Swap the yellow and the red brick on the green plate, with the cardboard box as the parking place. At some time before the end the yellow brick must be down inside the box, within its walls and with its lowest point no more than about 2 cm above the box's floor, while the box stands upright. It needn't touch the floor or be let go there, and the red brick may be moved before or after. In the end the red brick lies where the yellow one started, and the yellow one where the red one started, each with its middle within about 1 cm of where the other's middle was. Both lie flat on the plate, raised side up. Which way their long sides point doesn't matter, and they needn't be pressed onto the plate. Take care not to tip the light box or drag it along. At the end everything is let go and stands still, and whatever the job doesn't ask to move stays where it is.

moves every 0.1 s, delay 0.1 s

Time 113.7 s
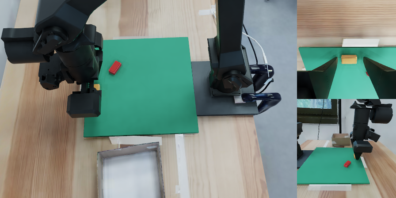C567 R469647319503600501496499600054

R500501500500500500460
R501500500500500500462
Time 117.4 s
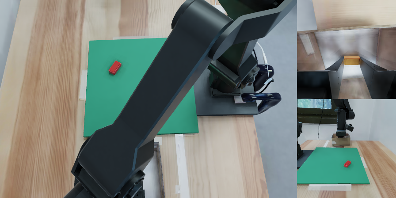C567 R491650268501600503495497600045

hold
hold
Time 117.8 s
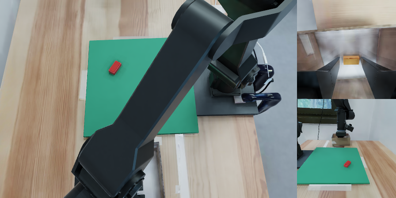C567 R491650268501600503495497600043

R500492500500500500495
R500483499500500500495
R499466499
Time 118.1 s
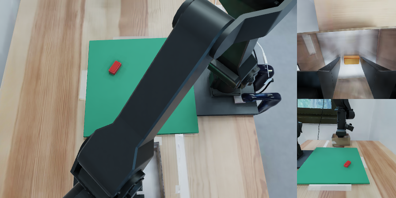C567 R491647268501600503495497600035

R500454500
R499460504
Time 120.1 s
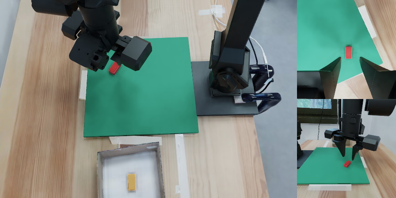C567 R479640335503600500413502550038

R500507500
R501514500
R501517499
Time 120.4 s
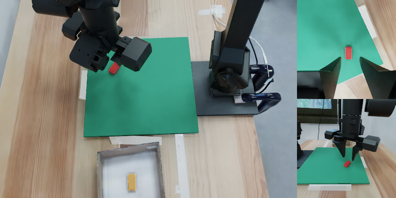C567 R479642335503600500413502550038

R501518499
R501514500
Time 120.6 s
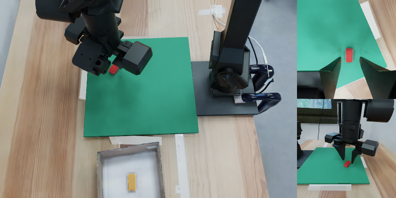C567 R479646335503600500413502550038

R501509500
R500504499500500500462
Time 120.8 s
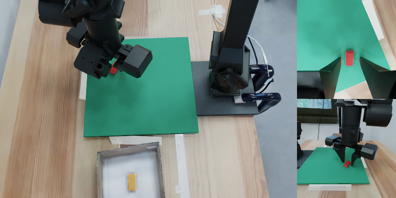C567 R479647335503600500413502550038

R501502500500500500462
R500500500499500500478
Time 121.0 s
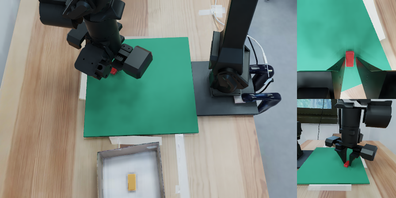C567 R480648335503600500413502550012

R500500500499499500489
R501500499500499500489
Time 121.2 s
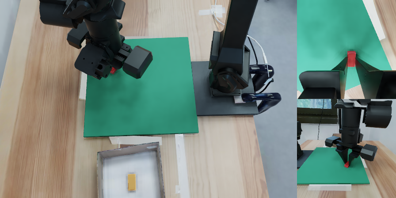C567 R480648335502600500413502550012

R500500499500500500489
hold
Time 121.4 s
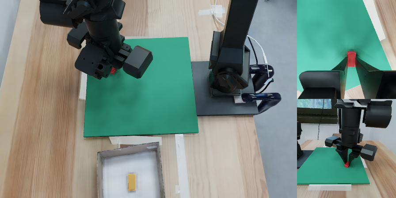C567 R480648334502600499413502549012

hold
hold
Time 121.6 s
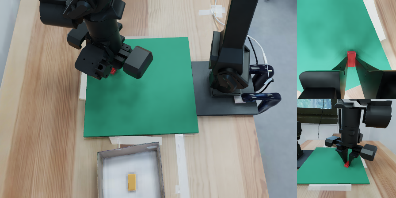C567 R480648335502600499413502549012

hold
R500493500
R499485500
R486480493
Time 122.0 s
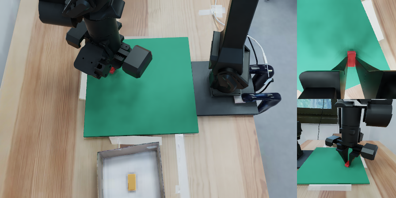C567 R479645335502600500413502549012

R475479487
R470494484
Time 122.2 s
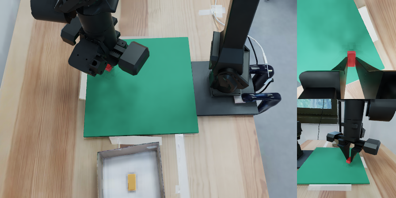C567 R474641332502600500413502549012

R474511487
R486518492
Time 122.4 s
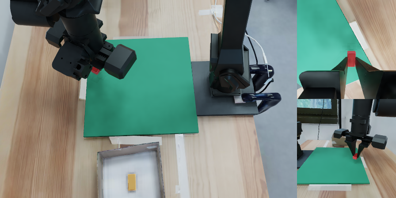C567 R470642330503600500413502549012

R495516498
R500512500
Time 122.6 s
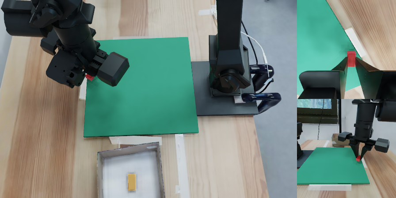C567 R468645329502600500413502550012

R500508500
R500504500500500500527
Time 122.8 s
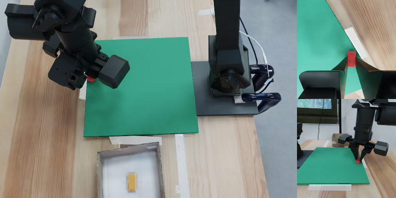C567 R468648329502600500413502550012

R501502500500500500527
R501501500500500500524
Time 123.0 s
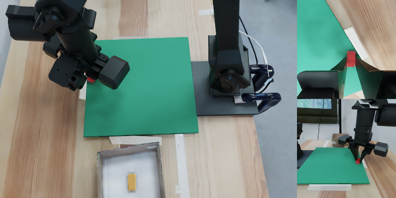C567 R468648329502600500413502550036

hold
hold
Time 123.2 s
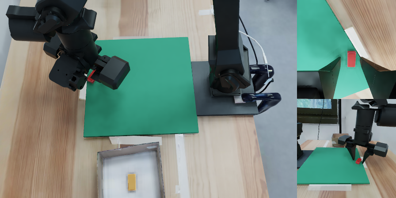C567 R468648329502600500413502550039

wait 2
R500492500
R501485499
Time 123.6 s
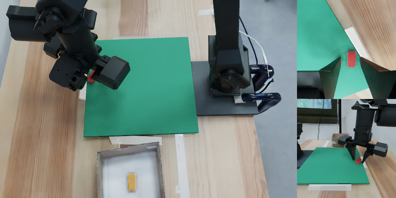C567 R468648329502600500413502550039

R505478484500498500500
R512477469500496500500
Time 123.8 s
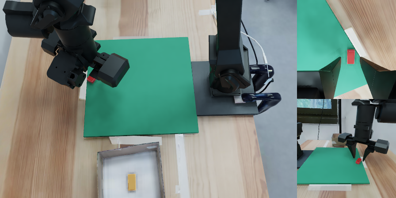C567 R469643327502600500413502549039

R518478451500489500500
R523480442500484500500
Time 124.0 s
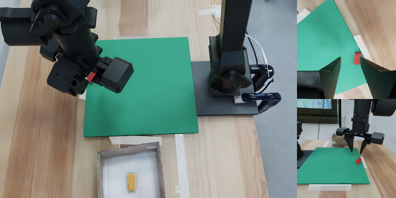C567 R472638318502600500410502544039

R525484437500479499500
R525486437500477500500
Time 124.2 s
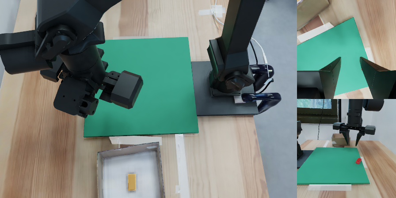C567 R476636308502600501406502533039

R525488437500477500500
R525489436500477500500
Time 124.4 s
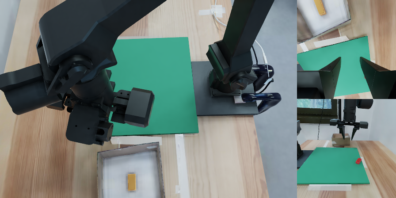C567 R482632292502600501401502513039

R524492440500483500500
R522496443500488500500
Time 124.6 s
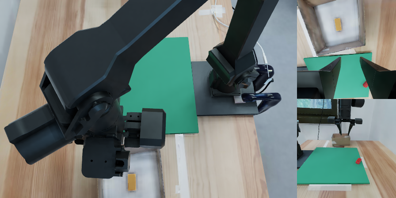C567 R487630280502600502400502499039

R515500461500495500500
R509503476
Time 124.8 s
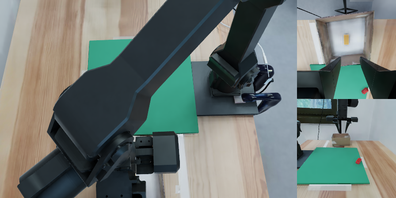C567 R490630273502600502400502495039

R503503491
R500501496
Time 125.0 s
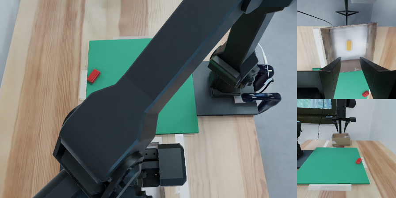C567 R492631269502600502400502495039

hold
hold
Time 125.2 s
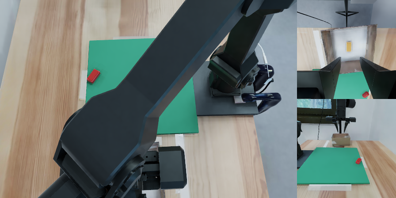C567 R491631269502600502400502495039

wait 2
R500509500
R501518499
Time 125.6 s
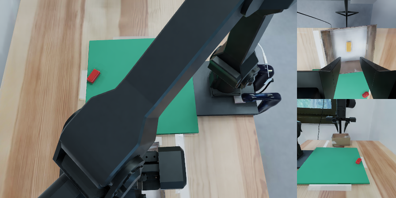C567 R491631269502600502400502495039

R501532499
R500540499
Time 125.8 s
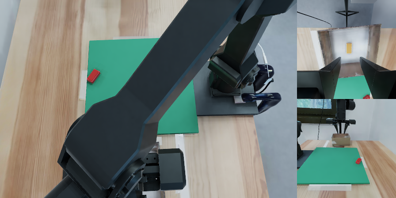C567 R492638268502600502400502494039

R500536499
R500525499
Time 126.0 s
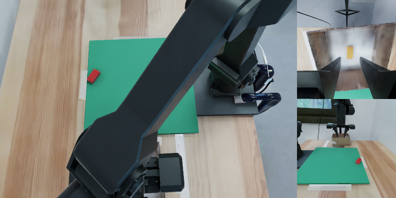C567 R492644268502600502400502494039

R500514499
R500510501
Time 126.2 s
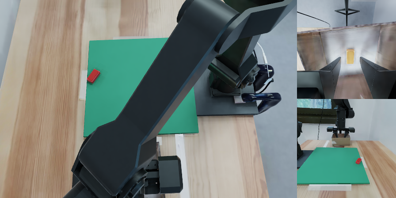C567 R492649268502600502400502495039

R499505500500501500462
R500502500500501500462
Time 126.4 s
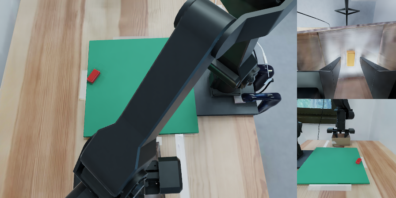C567 R492650268502600502400502495023

R500500500500501500478
R500500500500500500489
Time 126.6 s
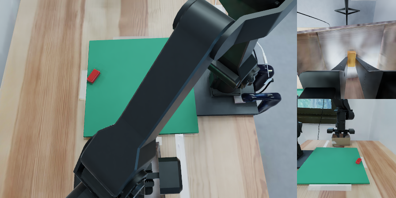C567 R492650268502600502400502495012

R500500500500500500489
R500500500500500500489
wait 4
R500492500
R500485500
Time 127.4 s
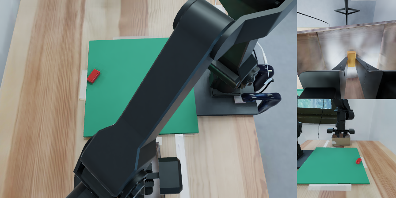C567 R492650268502600502400502495012

R499466500
R500451501
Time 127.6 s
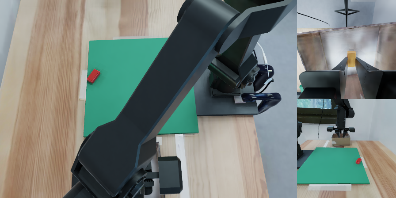C567 R492645268501600502400501495012

R497450516500503501490
R495459532500506500490
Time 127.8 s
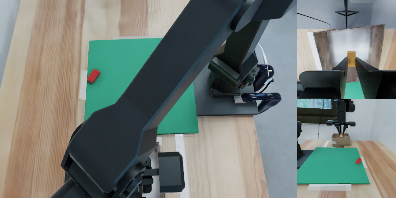C567 R492633270502600502400502497012

R491478550500511500490
R489491561500514500490
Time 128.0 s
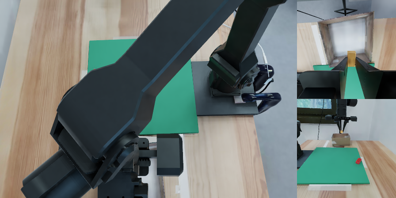C567 R490627279502600502400502504012

R488505568500519500490
R488510567500521500490
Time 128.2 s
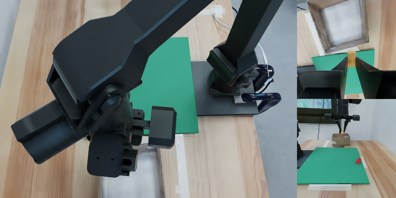C567 R487627293502600502401502516012

R489516565500521500490
R489518564500520500490
